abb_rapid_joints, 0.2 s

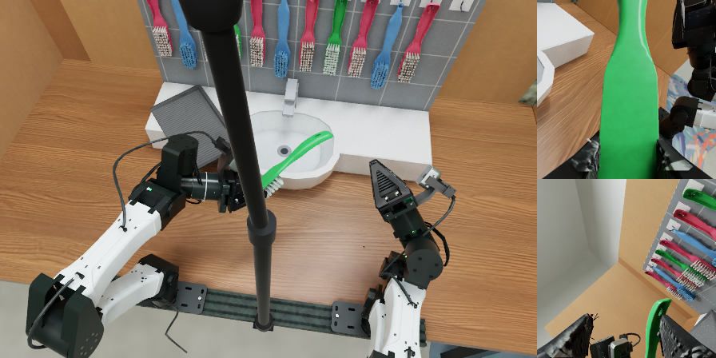R joints -14 36 7 72 -48 94, 208 -179 358, 66 59 47, 65 -12 -75, 43. L joints -17 50 35 -14 58 -5, 191 41 252, 19 -95 -26, -82 -30 48, 34. Camera -210 -34 981, 51 7 -86, 13 -99 0
T_ROB_R: MoveAbsJ [-14.5,35.6,7.4,72.1,-47.9,94.1], vmax, fine, tool0;
T_ROB_R: g_MoveTo 43.1;
T_ROB_L: MoveAbsJ [-17.2,49.6,34.7,-14.1,57.7,-4.6], vmax, fine, tool0;
T_ROB_L: g_MoveTo 34.4;

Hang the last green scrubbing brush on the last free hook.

T_ROB_R: g_MoveTo 43.3;
T_ROB_L: MoveAbsJ [-23.2,59.1,40.9,-4.2,63.6,-20.8], vmax, fine, tool0;
T_ROB_L: g_MoveTo 30.0;
